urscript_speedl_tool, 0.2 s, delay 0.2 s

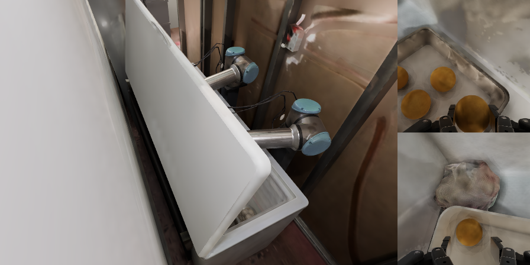R -80 1385 1056, 9 88 46, 59 32 -74, 59. L 114 1383 705, 28 87 40, 91 -12 -39, 47. Camera 1471, 0 75 66, 100 0 0

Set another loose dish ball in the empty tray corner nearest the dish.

speedl(in_tool([0.000, -0.001, 0.057, 0.00, 0.00, 0.00]), a=5) # right
rq_move(85) # right
speedl(in_tool([0.001, -0.003, 0.056, 0.00, 0.00, 0.00]), a=5) # left
rq_move(233) # left
